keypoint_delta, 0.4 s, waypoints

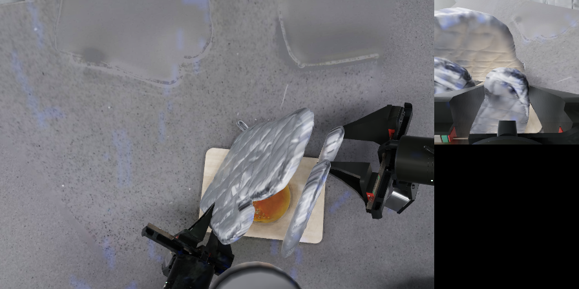R 159 532 93, -80 57 22, 46 34 82, 58. L -1 603 10, 33 43 84, 83 29 -47, 11. Camera 723, 0 98 18, 100 0 0

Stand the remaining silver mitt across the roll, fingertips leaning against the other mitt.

R504499494509509528499495496 L498505504498499500518505492
